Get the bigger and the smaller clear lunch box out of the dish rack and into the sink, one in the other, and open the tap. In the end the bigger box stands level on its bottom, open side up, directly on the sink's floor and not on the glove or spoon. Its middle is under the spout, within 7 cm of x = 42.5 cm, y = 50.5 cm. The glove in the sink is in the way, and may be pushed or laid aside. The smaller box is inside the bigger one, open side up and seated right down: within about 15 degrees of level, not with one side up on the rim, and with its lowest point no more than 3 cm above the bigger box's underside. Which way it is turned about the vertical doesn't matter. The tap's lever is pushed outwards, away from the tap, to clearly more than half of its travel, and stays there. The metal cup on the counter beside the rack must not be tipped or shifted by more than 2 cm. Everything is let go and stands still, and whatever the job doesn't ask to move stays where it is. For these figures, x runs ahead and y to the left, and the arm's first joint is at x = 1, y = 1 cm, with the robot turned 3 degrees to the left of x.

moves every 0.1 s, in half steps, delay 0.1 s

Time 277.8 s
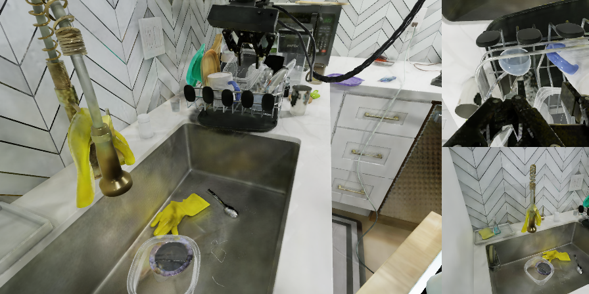C533 R523539425512592536409496540042e608467325

R518496591513512497500
R518494599513514497500
R517496587512512498500
R515496578510510497500
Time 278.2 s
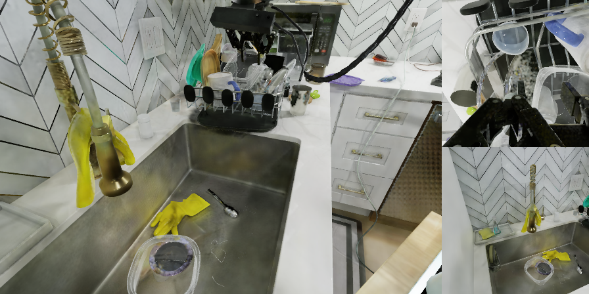C533 R525539437514591540411494545042e604469328

R511496568510508497500
R509494562510508497500
R510494556509508498500
R509494549509506498500
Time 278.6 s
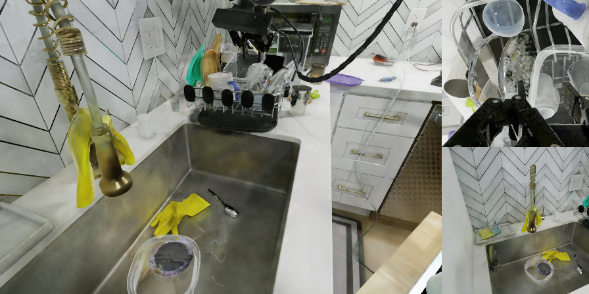C533 R527539444516589542412493548042e601471331

R510494544509506498500
R507494538506506498500
R508494535506506498500
R509494534506504498500
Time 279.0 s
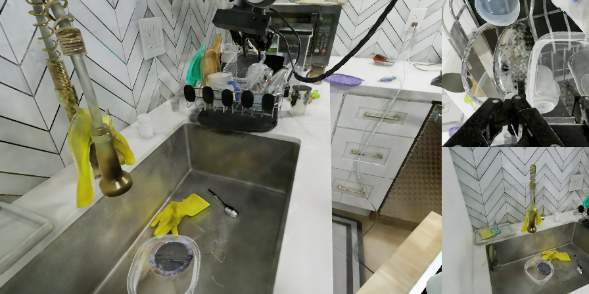C533 R527539449517588544413492549042e599472333

R509496534506504498500
R508496529506504498500
R506496523506504498500
R505496519
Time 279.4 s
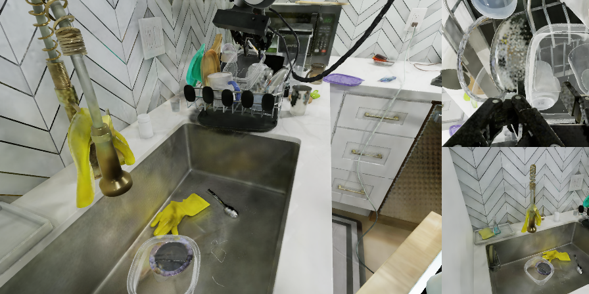C533 R528539451517588544414492550042e598472334

R505496516
R506494513
R506494513
R504496512
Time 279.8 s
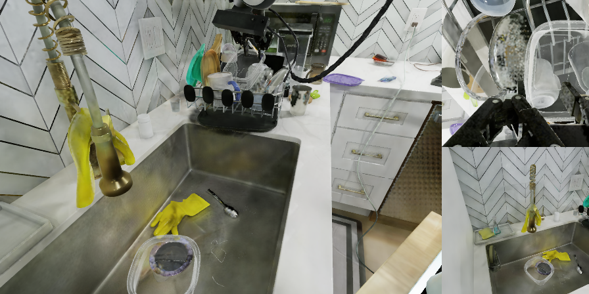C533 R528539452518587545414492551042e598472334

R505498509
R503498507
R502498506
R501498504
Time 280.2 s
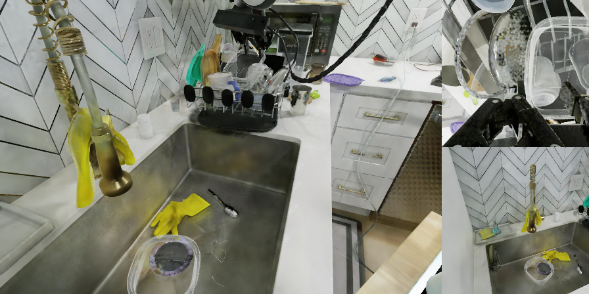C533 R528539452519587545414492551042e598473334

R501498504
hold
hold
hold
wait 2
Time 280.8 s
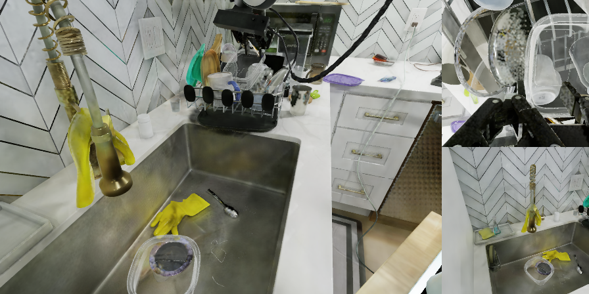C533 R529539453519587546414492551042e598473334

hold
hold
hold
hold
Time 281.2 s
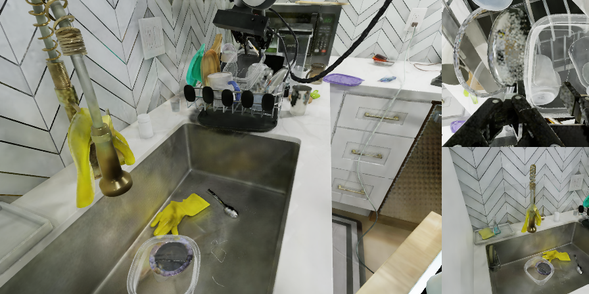C533 R529539453519587546414492551042e597473335

hold
R508524509493502498500
R511544517491504495500
R515556521487506493500
R510548515486504496500
R503542510487502497500
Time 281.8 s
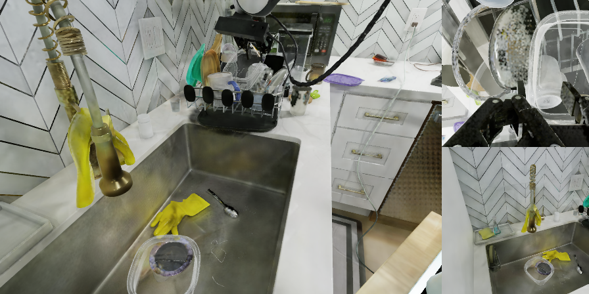C533 R531545456522587544416495554042e596475337

R502532506490500500500
R501526502492498499500
R500518497493496501500
R499516498494496502500
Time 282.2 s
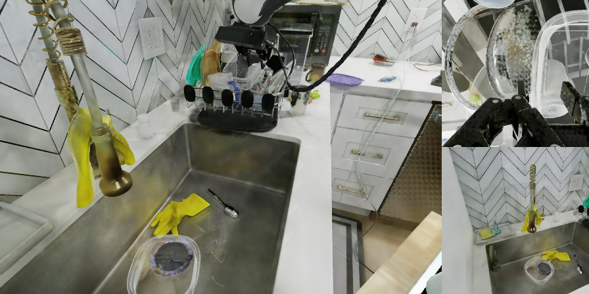C533 R532549458525587542417497555042e593476339

R497516500493496503500
R498520501493496503500
R501522502493496503500
R498522501494494502500
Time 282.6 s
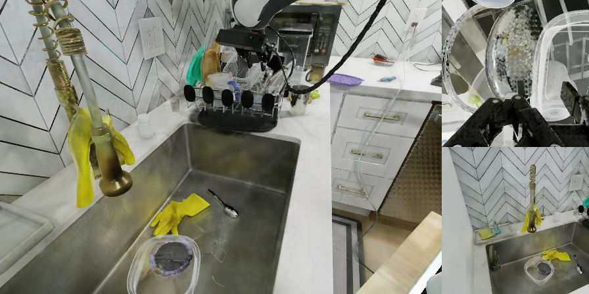C533 R533551459525587542417497555042e593477340

R499520498494494502500
R496514495494494502500
R499510493493496503500
R500506490493496503500
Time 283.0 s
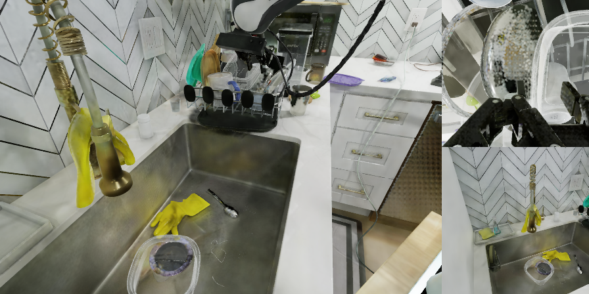C533 R532553460525587542416497555042e592478341

R500506490493496503500
R500506490493496503500
R500504490494496502500
R500504490494496502500
R501504492494496502500
R501504492494496502500
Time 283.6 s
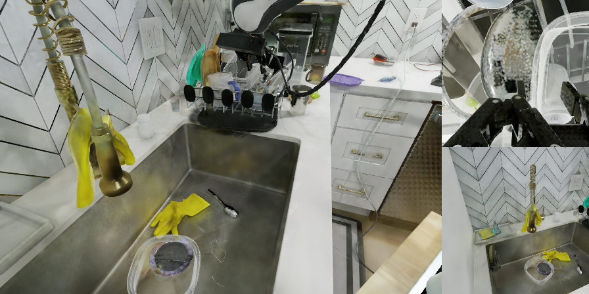C533 R532553460524588542416497555042e592478341

R501504492494496502500
R501502492
R502502493
R502502493
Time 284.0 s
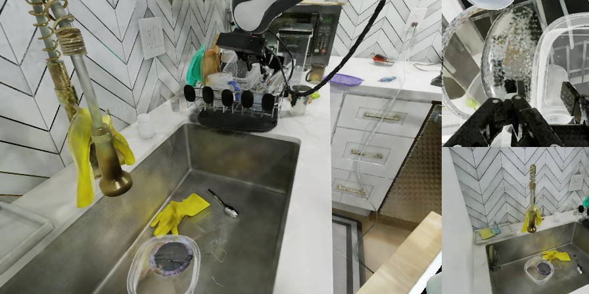C533 R532553460524588541416497554042e592478341

R502502493
R502502493
R502502493
R501502494
R502500496
R502498496
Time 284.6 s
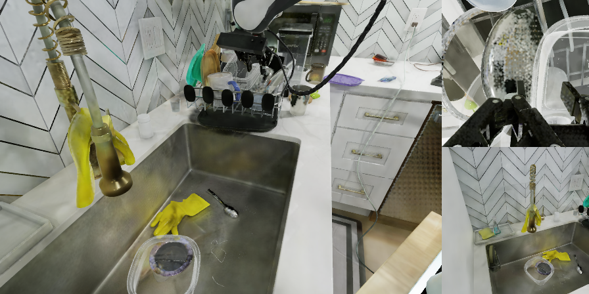C533 R532554460523589540416498553042e592478341

R502498496
R503498497
R503498497
R503498497
R503498497
R503498497
R503498497
R502498496
R502500496
R501500494
R501502494
R499502496
R499502496500500500460
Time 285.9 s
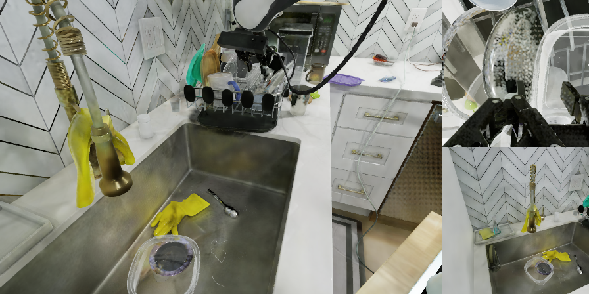C533 R532553460522589540415498553042e593477341

R499502496500500500460
R499502496500500500461
R499500496500500500471
R499500496500500500481
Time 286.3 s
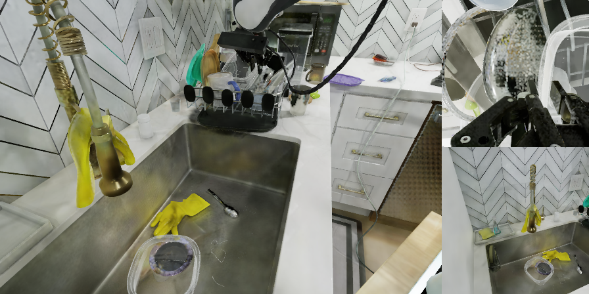C533 R532553460522589540415497553015e593477341

R500502497500500500485
R500504497500500500485
R500504497500500500485
R500504497
R499504498
R499504498
R499504498
R497468484
R494432471
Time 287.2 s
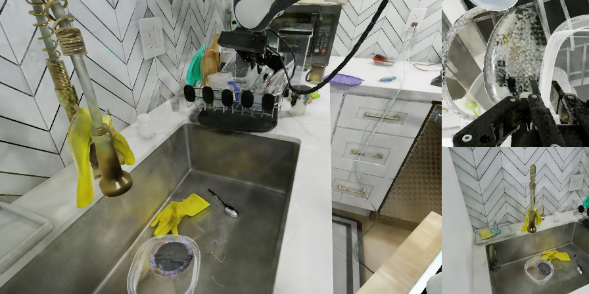C533 R532553459522589540415497553015e594477340

R494398458
R494374448
R493370441
R492378439
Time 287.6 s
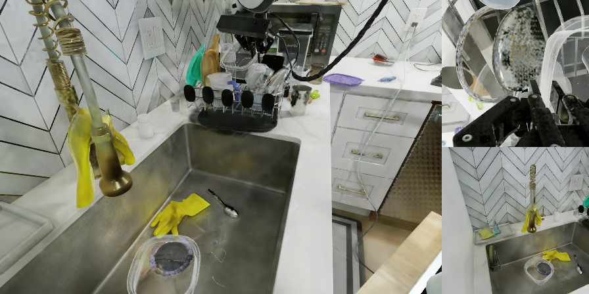C533 R531538453521589540415496553015e597474336

R489418429497498497490
R484452420493494498490
R485480422492494496490
R486500413490492498490
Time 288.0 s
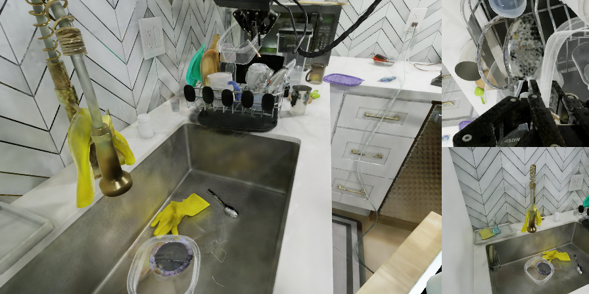C533 R528528442519590539414496550015e601471331

R487508408489492499490
R486512400487492500490
R494506423490494500490
R495506421491496502490
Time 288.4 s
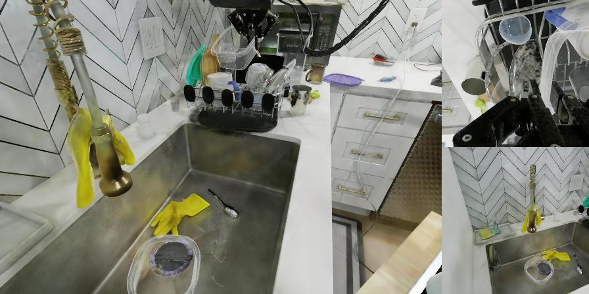C533 R525530430516592535411498545015e605469327

R494506417490496503490
R490508405488494502490
R492504424491496502490
R493508421493496501490
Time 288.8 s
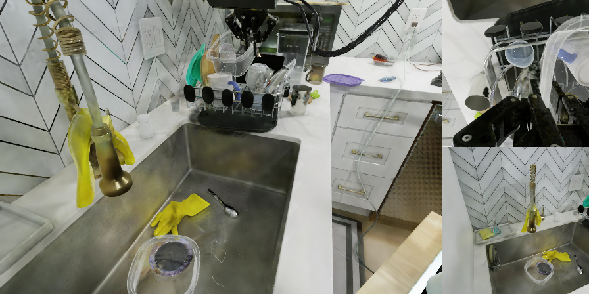C533 R522531418513594530409499541015e609467324

R493512418491496502490
R488516409488496502490
R493510431493498501490
R490514431493498501490
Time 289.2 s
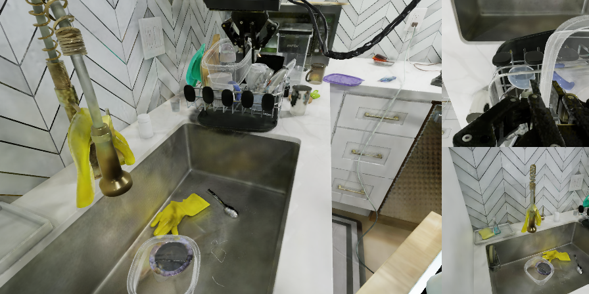C533 R520534407510596526407500536015e612466321

R488520428491496502490
R484526420490496503490
R480534418491494505490
R477540421494494505490
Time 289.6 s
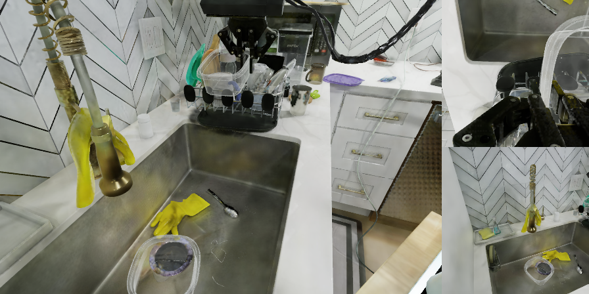C533 R517538396508598521405501532015e614465319

R476542426494494505490
R475550428495494504490
R475554431495494504490
R473558435497496505490
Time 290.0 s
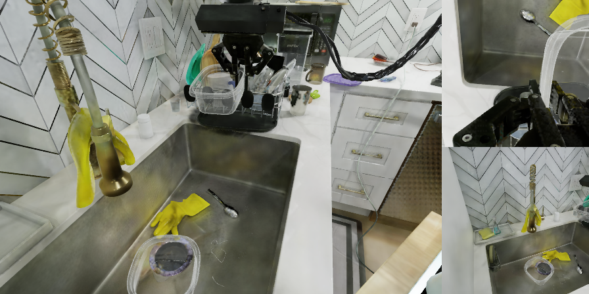C533 R514546384506598517403501526015e616465317

R474562439497496505490
R473566442497496505490
R473568445495496507490
R480548462
